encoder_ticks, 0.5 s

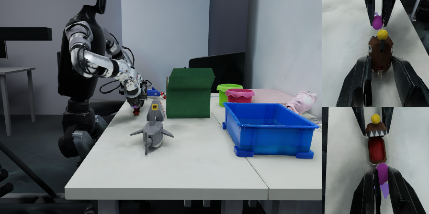R joints -34 -59 52 -28 28 32 33, 179 -32 47, 3 70 -72, 100 -5 -1, 13. L joints -39 54 -85 19 -43 -44 -33, 178 38 34, 4 -95 -32, -100 -3 -1, 26. Camera 307 -1138 272, -2 98 -20, 100 2 0
1665,1380,2643,1726,2361,2411,2423,13,1606,2666,1087,2269,1561,1551,1670,26

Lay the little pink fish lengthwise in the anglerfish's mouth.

1611,1408,2661,1701,2356,2474,2448,7,1606,2667,1087,2267,1560,1551,1670,21
